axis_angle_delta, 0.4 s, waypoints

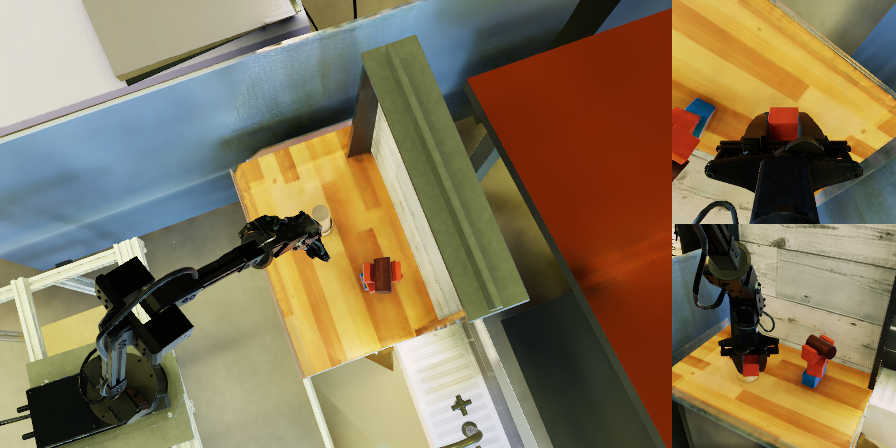R 311 137 72, 11 7 -99, -57 82 -1, 29. Camera 308 -54 1069, 6 20 -98, 95 -31 -1

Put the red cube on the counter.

position: -0.5 -0.5 -3.3; rotation: -0.06 0.41 0.91 3.7; gripper: 1.8
